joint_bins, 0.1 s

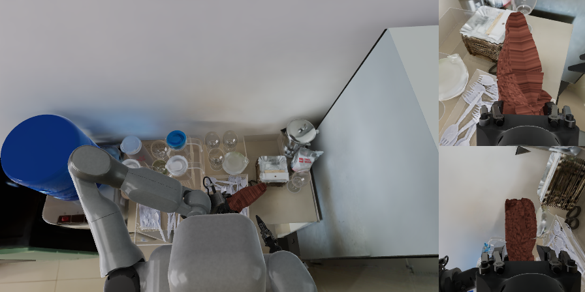R joints 24 -65 -138 131 92 7 -48, 186 -202 161, 93 36 -6, 3 -25 -97, 58. L joints 133 71 -89 -131 -119 20 -35, 256 -117 128, 17 -52 -83, -95 -33 1, 64. Camera 34 -48 1280, 39 -2 -92, -6 -100 -1

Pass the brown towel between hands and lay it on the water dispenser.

124 128 131 126 130 127 122 167 119 109 137 121 149 138 150 68
